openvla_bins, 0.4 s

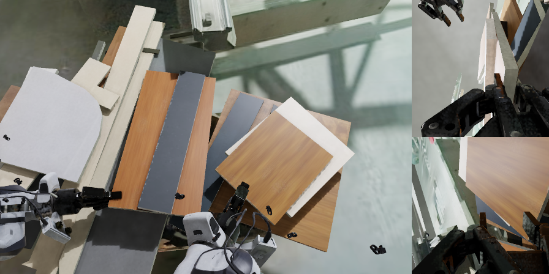R 90 144 750, 41 -47 79, -28 76 59, 48. L -256 174 853, 99 -9 8, -2 53 85, 14. Camera 913, 0 -40 -92

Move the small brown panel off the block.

128 142 163 162 146 120 138 128 128 128 128 128 128 0
